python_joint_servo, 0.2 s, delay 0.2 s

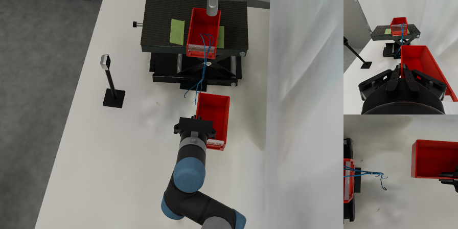R joints -201 -80 127 -189 -73 -13, 622 -15 294, 81 0 -59, 0 -100 1, 6. Camera 146 -7 1312, 43 6 -90, 14 -99 0
arm.servo_j([-3.500, -1.402, 2.221, -3.302, -1.283, -0.220])
arm.gripper.move(0.006)

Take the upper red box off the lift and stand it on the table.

arm.servo_j([-3.590, -1.109, 2.414, -3.764, -1.213, -0.279])
arm.gripper.move(0.000)
